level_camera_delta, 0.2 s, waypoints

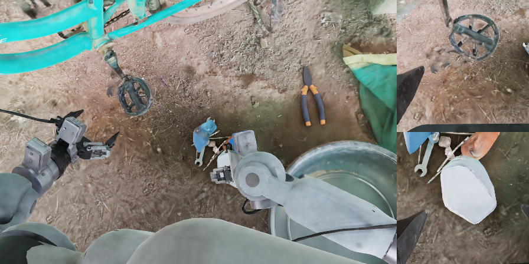R 98 1096 174, -6 98 19, 98 2 21, 101. L -229 970 270, 41 61 68, 85 0 -52, 101. Camera 1192, 0 97 24, 100 0 0

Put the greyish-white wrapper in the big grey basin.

R500530510500500500500
